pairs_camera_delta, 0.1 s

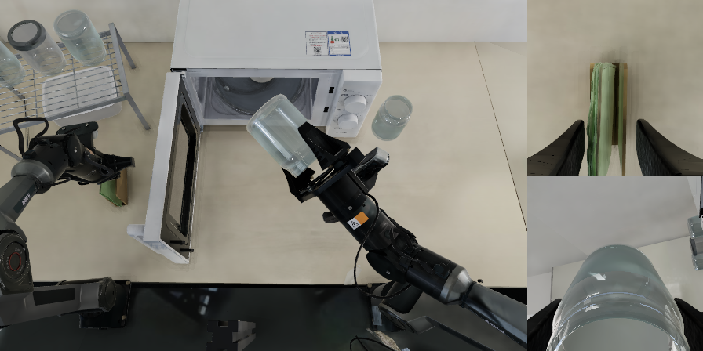R 49 -48 562, -67 -74 4, -38 38 84, 75. L -360 -3 845, -2 18 98, 98 -17 5, 36. Camera 866, -2 -38 -93

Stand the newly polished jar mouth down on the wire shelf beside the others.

R: position x=+0 y=+0 z=+0 rotation rx=+0.0 ry=+0.0 rz=+0.0 grip=-41 | L: position x=+1 y=-15 z=-38 rotation rx=+0.9 ry=+0.3 rz=-0.6 grip=+1
